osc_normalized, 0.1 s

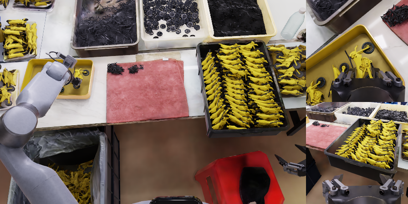R 295 -447 207, 74 31 -59, 39 -92 0, 90. L 722 413 66, 48 1 -88, -49 -82 -28, 38. Camera 21 28 1145, 46 1 -89, -2 -100 -2

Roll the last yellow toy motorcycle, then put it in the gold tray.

[0.000, 0.000, 0.000, 0.000, 0.000, 0.000, -1.00, 0.003, 0.007, -0.045, -0.014, 0.020, 0.008, 1.00]
